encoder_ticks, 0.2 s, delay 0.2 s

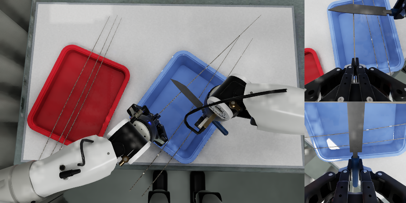R joints -79 -13 101 -88 -4 27 70, 357 -38 164, -8 0 -100, 73 -68 -6, 15. L joints -42 40 -69 -116 -40 22 -66, 347 109 153, 32 -29 -90, -72 -70 -4, 5. Camera 290 113 837, 15 1 -99, 2 -100 -1
1152,1906,3192,1049,2007,2354,2842,15,1565,2501,1258,729,1598,2293,1298,5

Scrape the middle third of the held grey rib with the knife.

1156,1859,3179,1145,2024,2218,2861,0,1565,2501,1258,729,1598,2293,1298,2
